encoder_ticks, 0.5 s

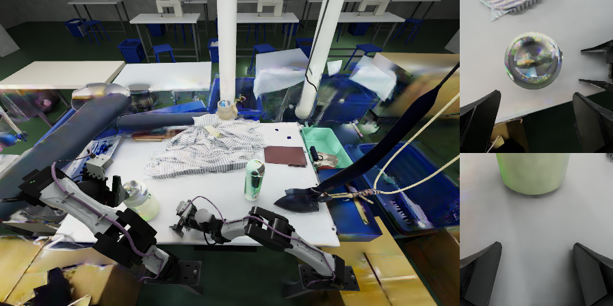R joints 72 148 91 50 0 0, 208 332 17, 31 94 -12, 95 -31 0, 87. L joints 65 87 97 -93 48 78, 200 491 268, 71 -23 -67, -29 -96 2, 87. Camera -125 64 853, 66 3 -75, 3 -100 -1
2862,3729,3080,2619,2048,2049,87,2788,3038,3156,994,2590,2937,87

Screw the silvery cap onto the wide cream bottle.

2866,3692,3048,2641,2052,2048,87,2793,3019,3177,996,2602,2925,87
